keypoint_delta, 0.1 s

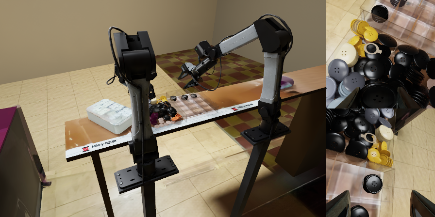R 101 458 944, -75 66 -2, -44 -48 76, 58. L -61 474 843, 50 71 50, 76 -8 -64, 35. Camera 578, 0 55 84, 100 0 0

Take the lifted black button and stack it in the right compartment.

R508498492473468478472444472 L505490495528445522546455510
